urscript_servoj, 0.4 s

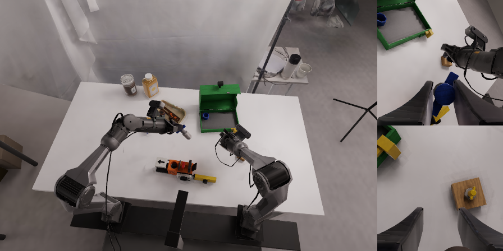R joints 44 98 -52 -33 48 98, 314 -242 90, 30 -31 -90, -73 -68 -1, 36. L joints -24 79 -70 -49 50 17, 290 35 302, 32 -75 -57, -47 -65 59, 19. Camera -150 -30 1059, 51 2 -86, 6 -100 1
servoj([0.7762, 1.7085, -0.9050, -0.5846, 0.8440, 1.7150]) # right
rq_move(164) # right
servoj([-0.4225, 1.3739, -1.2200, -0.8556, 0.8675, 0.3023]) # left
rq_move(207) # left

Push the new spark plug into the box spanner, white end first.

servoj([0.7615, 1.6728, -0.8384, -0.6432, 0.8752, 1.8343]) # right
rq_move(163) # right
rq_move(255) # left
